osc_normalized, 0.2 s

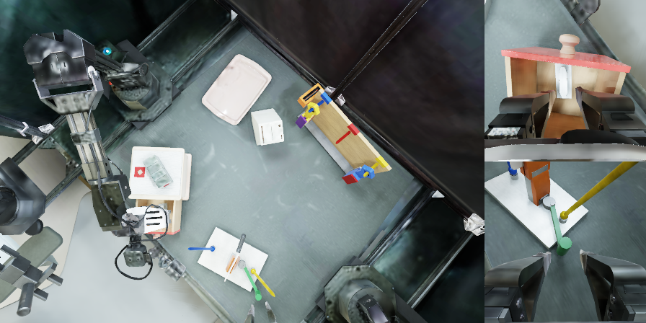R -207 -260 69, 48 54 -69, 83 -52 18, 34. L -232 136 74, 4 -8 -100, -75 66 -9, 25. Camera -29 -15 885, 11 10 -99, 69 -72 0

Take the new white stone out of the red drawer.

[0.000, 0.000, 0.000, 0.000, 0.000, 0.000, -0.11, 0.002, -0.001, -0.005, 0.000, 0.000, 0.000, 0.18]
